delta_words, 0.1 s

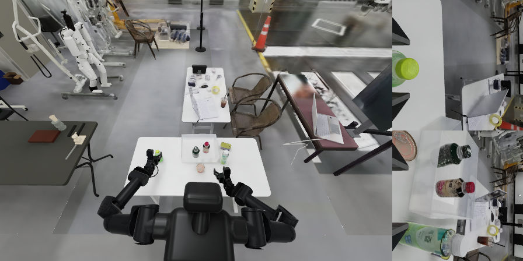R 198 1143 521, -20 42 88, 98 0 22, 67. L -315 1140 657, 5 43 90, 100 0 -6, 62. Camera 1290, 1 78 62, 100 -1 0

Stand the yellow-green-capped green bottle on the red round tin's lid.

R right 0 tipaway 0 open 1 L right 2 down 3 away 15 tipaway 0 close 1
